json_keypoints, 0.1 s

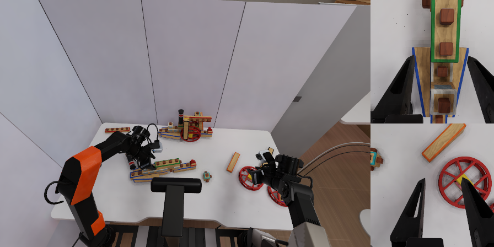R 238 -330 182, 68 17 -71, 26 -97 1, 39. L 285 127 118, 12 -44 -89, -96 -28 1, 59. Camera -100 -13 808, 70 -1 -72, 3 -100 4
{"right": {"points": [156.3, -351.3, 267.1, 230.5, -301.8, 181.6, 245.8, -358.9, 182.2]}, "left": {"points": [270.8, 179.8, 225.0, 247.3, 116.0, 118.6, 322.9, 137.8, 117.9]}}

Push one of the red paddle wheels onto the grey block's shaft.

{"right": {"points": [156.4, -351.3, 267.4, 230.6, -301.8, 181.9, 245.7, -358.5, 182.4]}, "left": {"points": [271.0, 173.1, 212.7, 245.4, 110.5, 105.9, 321.7, 132.4, 104.3]}}
